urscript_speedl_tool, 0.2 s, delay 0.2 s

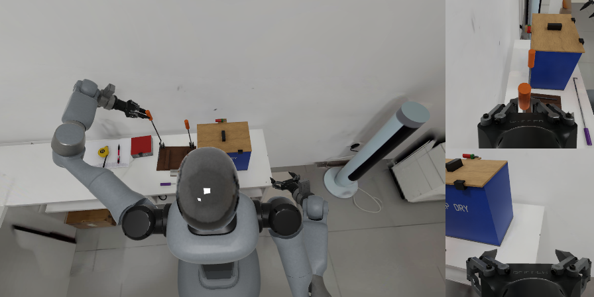R 288 1123 487, -27 60 75, 95 5 31, 102. L -386 983 756, 71 70 11, 15 0 -99, 21. Camera 1323, 0 87 50, 100 0 0

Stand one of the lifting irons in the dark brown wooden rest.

speedl(in_tool([0.000, 0.000, 0.000, 0.00, 0.00, 0.00]), a=5) # right
rq_move(0) # right
speedl(in_tool([-0.049, 0.008, 0.049, -0.03, -0.08, 0.02]), a=5) # left
rq_move(255) # left
